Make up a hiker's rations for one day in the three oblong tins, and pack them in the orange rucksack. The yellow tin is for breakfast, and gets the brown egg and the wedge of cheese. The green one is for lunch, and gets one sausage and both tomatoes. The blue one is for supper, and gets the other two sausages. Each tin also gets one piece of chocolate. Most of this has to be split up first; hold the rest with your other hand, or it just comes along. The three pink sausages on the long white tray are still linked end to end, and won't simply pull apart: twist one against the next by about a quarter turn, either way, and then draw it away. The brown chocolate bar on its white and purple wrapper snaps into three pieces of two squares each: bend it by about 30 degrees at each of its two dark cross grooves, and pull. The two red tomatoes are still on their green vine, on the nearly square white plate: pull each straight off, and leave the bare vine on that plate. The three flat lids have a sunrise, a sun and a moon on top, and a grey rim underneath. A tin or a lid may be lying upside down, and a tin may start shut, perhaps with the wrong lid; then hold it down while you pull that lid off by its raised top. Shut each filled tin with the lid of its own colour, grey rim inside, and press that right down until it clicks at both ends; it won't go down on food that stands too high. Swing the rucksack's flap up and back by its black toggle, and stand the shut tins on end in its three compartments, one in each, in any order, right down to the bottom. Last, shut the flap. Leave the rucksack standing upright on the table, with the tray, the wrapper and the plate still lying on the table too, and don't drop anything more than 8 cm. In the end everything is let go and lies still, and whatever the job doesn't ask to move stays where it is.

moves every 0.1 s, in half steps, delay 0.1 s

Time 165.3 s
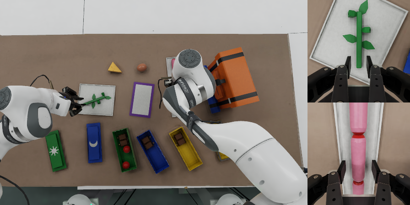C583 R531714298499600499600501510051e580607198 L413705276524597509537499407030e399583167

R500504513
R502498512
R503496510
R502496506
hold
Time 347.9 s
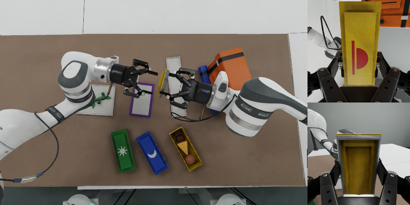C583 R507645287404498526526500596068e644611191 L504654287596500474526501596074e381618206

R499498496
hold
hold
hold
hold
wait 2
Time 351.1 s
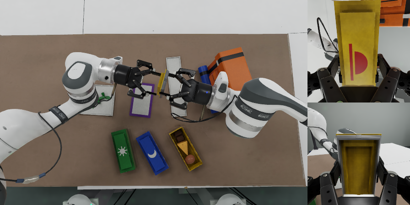C583 R507645286404499526526500596068e643609190 L508654286596500473527499596074e383618206

L500498500499500498460
L500498500499500498460
L500498500499500498460
L498500501499500498460
L498500501499500498460
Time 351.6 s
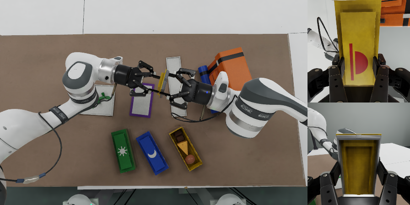C583 R507645286404499527527500596068e643609190 L508654286596500473527499596050e383618206

L498500501499500498460
L498500501
L498500501
L498498501
L498498501
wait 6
R498500501500500500519
R498500501500500500519
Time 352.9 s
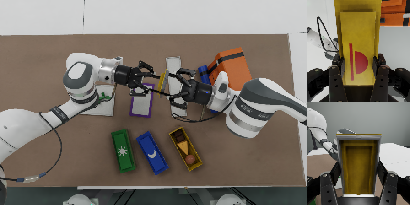C583 R507645286404499526526500596068e643609190 L508654286596499473527499596050e383619207

R498500501500500500519
R498500501499500498515
hold
L505504496
L505504496
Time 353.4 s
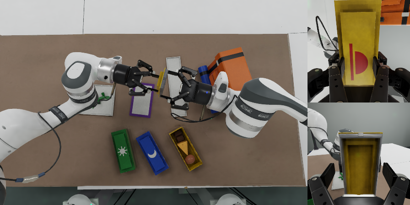C583 R507644286403499526526500597087e643609190 L508654287597499474526498597050e383619206

L505504496
L505504496
L505504496
L505502496
L503502497
R505502503
R509502501
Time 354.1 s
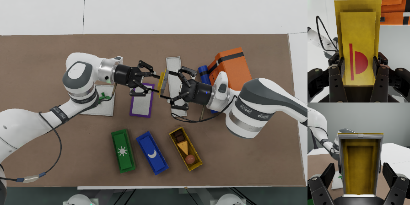C583 R507645286403499526526499597087e643609189 L508654286596498473527498596050e383619207

R532500494 L494502502
R555500487 L489502504
R581498478 L476504504501500504490
R598496464 L464504505
R592496460 L458504505
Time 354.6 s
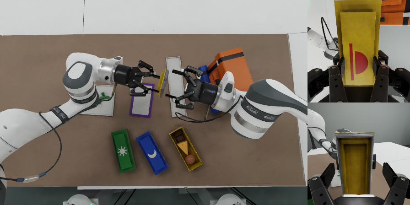C583 R513644287404500529529500596087e646608186 L508654287596499474526499596050e383619207

R590494454 L454506494507504508490
R587490451502494499500 L455510483513506515490
R587488449502494499500 L458516474517508520490
R588488448502494499500 L469522457523510526490
R592490447502494499500 L480528445527510531490
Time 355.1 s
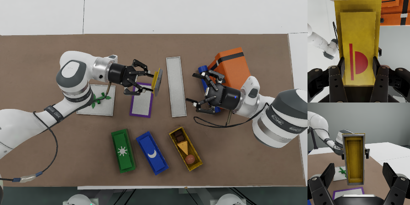C583 R531642282404499529529500596087e654605173 L503654287596501473527496596050e381618205

R592490447502494499500 L489532434528510535490
R568494455501494497500 L488530443524508530490
R567498453501494497500 L491534446525508532490
R569502453501494497500 L495538447527508533490
R580504449501494497500 L499542444528508535490
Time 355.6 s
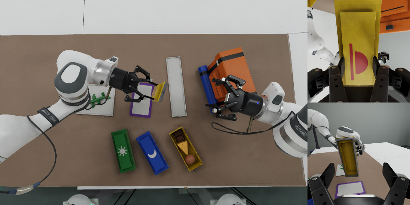C583 R546640277404499529529500596087e660603159 L504656279593516468534489593050e383610201

R566504456502494499500 L498536454524506530490
R571506454 L504536453527506531490
R573508451502494499500 L507536451527506533490
R580508447500494500500 L511538448530508534490
R563504454 L505532458526506529490
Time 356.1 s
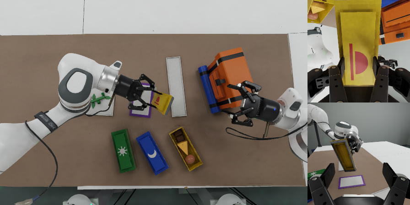C583 R560641272404499529529500596087e662603148 L508660271589531467539483590050e387603196

R567506453 L505532456526506529490
R568510451502494499500 L505534456529508531490
R578514448502494499500 L507536451530508534490
R565510454503494501500 L502530461526508529490
R567518453503494501500 L504530459527508531490
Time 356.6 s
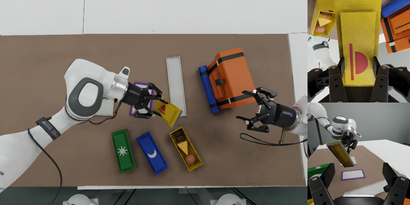C583 R574643267404501529529500596087e663603138 L513664263583546468546477586050e393597190

R569528453503494503500 L504532459529508533490
R575534451501494504500 L507536456532508534490
R575540451501494504500 L514540445536508541490
R569544453503494503500 L520542437540510546490
R545528463503494503500 L522544432543510549490
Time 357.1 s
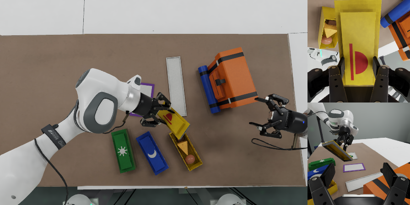C583 R588650262404501529529501596087e663604132 L519668255573562471555472578050e399592184

R522512472506494504500 L522542432546510550490
R505500477508494504500 L518544438546508550490
R500494479508494504500 L515544443548508550490
R498494480508494504500 L513544448547508548490
R498494480508494504500 L514542451546510546490
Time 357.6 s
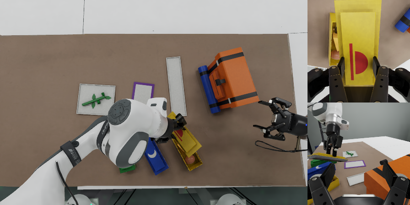C583 R592653260404501528528502596087e664605130 L529676240551584483570471566050e410587174

R501494483508496504500 L515542455546510544490
R503492489506498504500 L516542459545510542490
R503492491504500505500 L506528479535506531490
R503492495 L504528486531504526490
R501496497 L499528496528504522490
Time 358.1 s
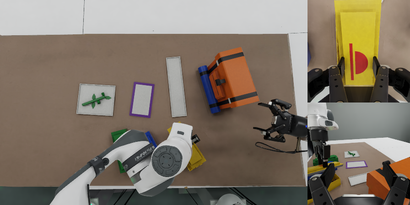C583 R592653258403500526526500597087e665606129 L536685228529596499581476553050e418586170

L499530498528504522490
L503530495523504520490
R499504503 L501530497518504517490
R499506504 L499526504515502514490
R499506504 L499520511512502511490
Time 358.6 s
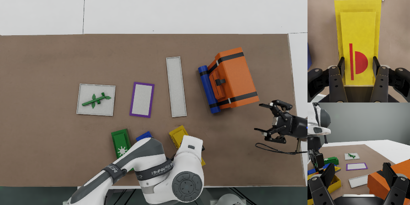C583 R592652257404498526526500597087e666608128 L538690223518598510585479548050e423587169

R499506504 L498516513511500509490
R499506504 L500514513511500509490
R499506504 L500512515511500509490
R499504503 L502512512511502509490
R499504503 L500508515511500507490
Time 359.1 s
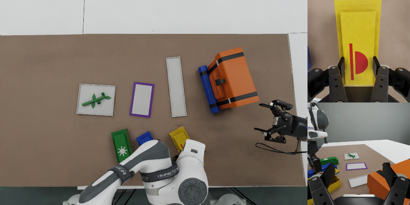C583 R592652258404498527527500596087e666608128 L538694221515598513587481546050e425588170

R498504501 L500502519510500505490
R498504501 L499498521508498506490
R498504501 L497496522508498504490
L497496522508498504490
L497496522508500504490
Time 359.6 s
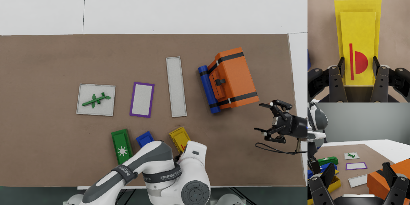C583 R592652258404498527527500596087e666608128 L539695221513598515587481545050e426589170

L497496518506500504490
L499498511
L501500504
hold
hold
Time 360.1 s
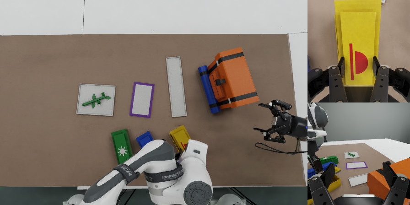C583 R592653258404500527527500596087e666607128 L538695224511598518587482545050e426589171

hold
R501496502
R501496502
R501496502
R501496502
R501496502
R501496502
R501496502
R501496502
R501496502
R501496502
R501496502
R503496501
R503496501
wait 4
L500504500
L499508498501498497490
L499516498
L499522498
L501528497
L503532497
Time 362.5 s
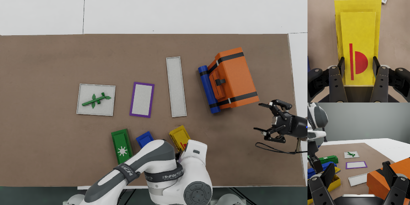C583 R592653258404500527527500596087e666607128 L538696224511598518587482545050e426590171

L505532496
L507530496
L508522493
L510516491
L512512486
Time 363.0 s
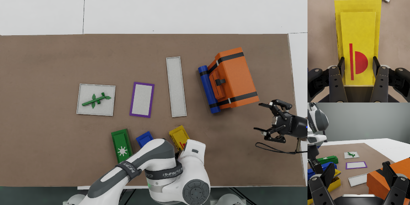C583 R592653258404500527527500596087e666607128 L538700223511598518587482546050e427590172

L512510484
L513510483
L512510484499500496490
L508514487496500495490
L506516492492500494490
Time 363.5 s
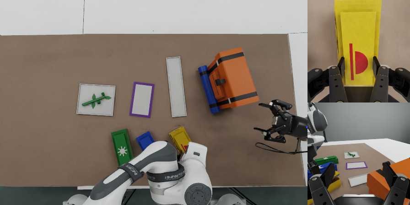C583 R592653258404499527527500596087e666607128 L539700221511598518587482545050e428591172

L504518492489500491490
L502520493486500490490
L499518492484500490490
L497516490484502490490
L496514487487502494490
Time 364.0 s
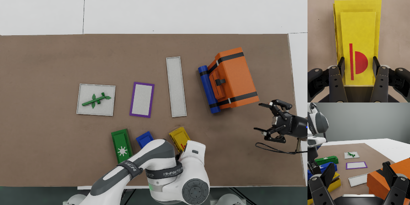C583 R592653258404499527527500596087e666607128 L540702221513598515586481547050e428591173

L492512482488502495490
L492512482487502500490
L491512480486502502490
L494512481483504507490
L497512484483504512490
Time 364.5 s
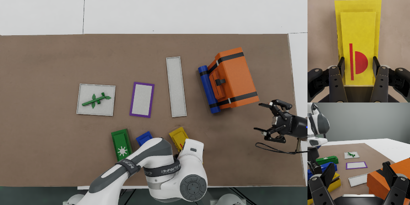C583 R592653258404499527527500596087e666607128 L538702221513598513586483548050e427591174

L505510488481504512490
L511510490479502513490
L515514487479502513490
L517518486478502511490
L516530478480504509490
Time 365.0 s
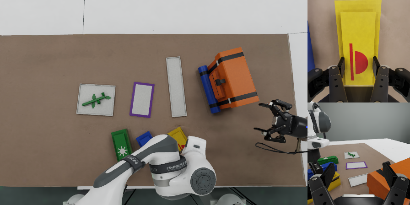C583 R592653258404499527527500596087e666607128 L536703221502600508587494549050e429594176

L512542471478504505490
L509554463480504504490
L505568458480506502490
L502576453478506503490
L500586448478506503490
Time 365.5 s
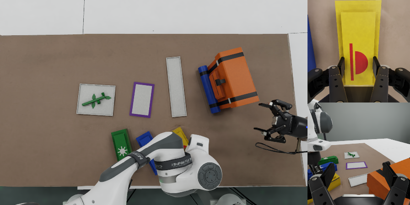C583 R592653258404499527527500596087e666607128 L537704221499600504587499549050e432596179

L496586455478504505490
L491586465478502505490
L483586480478500505490
L473586496480498504490
L473584500481498506490
L470584503483498506490
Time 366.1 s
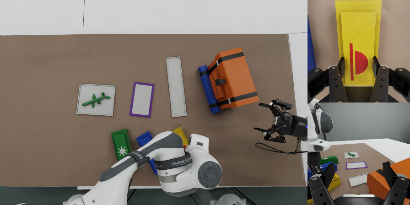C583 R592653258404499527527500596087e666607128 L537704220499600503587500549050e432597179

L481564500487500504490
L491546497490500501490
L502526493491502499490
L513506489495504497490
L511506490495504497490
L511506490495504497490
L511506490495504497490
L510506491495504497490
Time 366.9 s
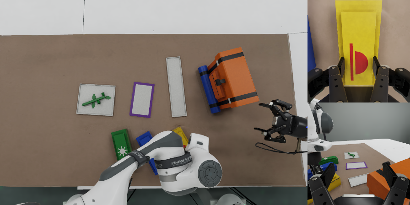C583 R592652258404499527527500596087e666607128 L537704221499600503587500549051e432597179

L510506491495504497490
L510506491495502497490
L510506491494502496490
L508506493495500497490
L506506494
L505504496
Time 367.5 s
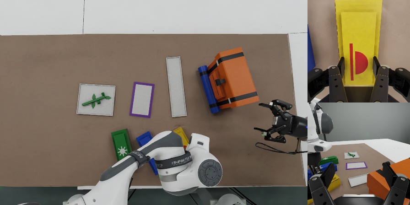C583 R592652258404499527527500596087e666607128 L538704220499600501588500548051e432597179

L503504497
hold
hold
hold
R492502507501498491464 L502500499500500500514
R483502514500496481464 L502500499500500500514
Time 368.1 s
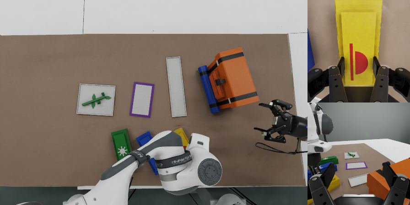C583 R592652258404499527527500596087e666607129 L538705220500600500588500548051e433597179

R474502523501494464465 L500498500500500500514
R464506533499492450481 L500496500500500500507
R460518540496492436500 L497476503
R457530543496490428500 L495458504
R458540545494490424500 L479436494
